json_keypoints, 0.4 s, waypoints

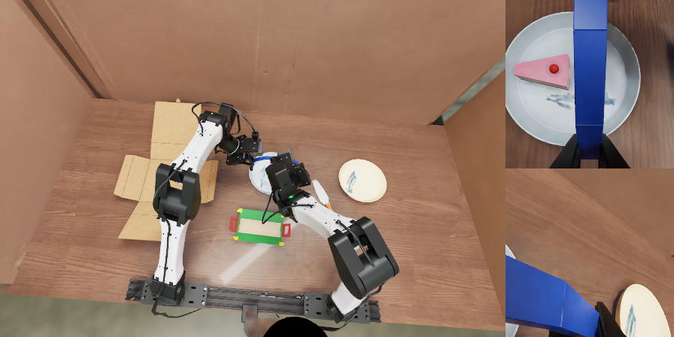R 431 -125 138, 82 -40 -41, -1 -73 68, 7. L 436 50 129, -8 -63 -77, -100 6 6, 12. Camera 17 28 932, 44 2 -90, 8 -100 2
{"right": {"points": [332.6, -77.4, 187.0, 431.3, -114.9, 128.3, 430.9, -135.0, 146.9]}, "left": {"points": [446.0, 125.4, 221.3, 420.7, 50.5, 129.7, 452.2, 48.7, 127.9]}}

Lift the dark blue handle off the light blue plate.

{"right": {"points": [331.6, -74.1, 212.3, 433.1, -111.5, 159.3, 432.2, -126.8, 172.2]}, "left": {"points": [444.2, 135.5, 250.7, 431.9, 61.5, 156.5, 451.9, 60.6, 156.8]}}
